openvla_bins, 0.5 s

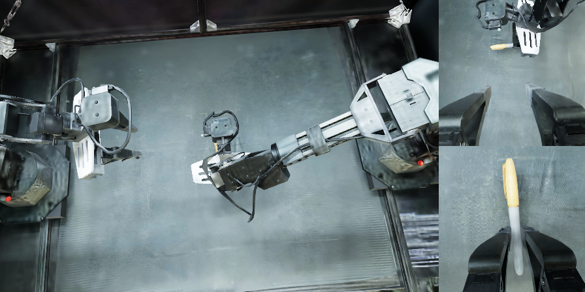R 10 52 851, -6 -4 100, 99 -15 6, 10. L -164 -9 643, 68 12 72, 18 93 -32, 42. Camera 863, -1 -33 -94

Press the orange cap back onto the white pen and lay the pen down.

129 129 137 136 133 148 0 128 128 128 128 128 128 173
